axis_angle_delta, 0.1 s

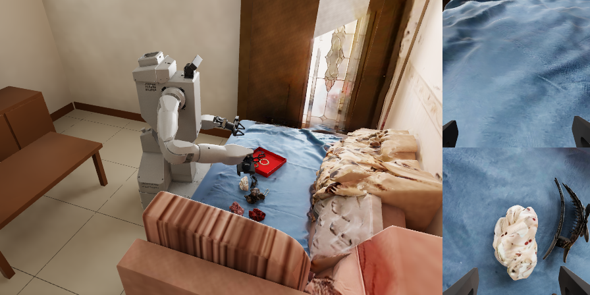R 500 -340 110, -6 32 -94, 98 19 0, 64. L 445 244 73, 94 0 -34, -1 -100 -2, 89. Base. Camera 551 -1787 1302, -11 82 -56, 99 14 0

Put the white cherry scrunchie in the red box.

right position: 0.0 -0.5 -0.1; rotation: 0.03 0.19 0.98 0.2; gripper: 6.3
base: 0.0 0.0 0.0
